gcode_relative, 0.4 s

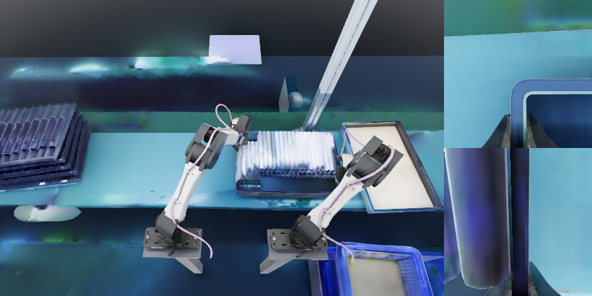R 296 -488 83, 21 5 -98, -2 -100 -6, 7. L 504 -18 90, 54 -4 -84, -2 -100 3, 8. Camera -185 26 1155, 51 2 -86, 2 -100 -2

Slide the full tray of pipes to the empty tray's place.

T1 G91 G1 X-2.7 Y-26.6 Z-5.7 A-3.2 B0.8 C0.3 S0.0
T2 G91 G1 X-3.7 Y-16.3 Z-10.7 A0.2 B1.0 C-1.5 S0.0
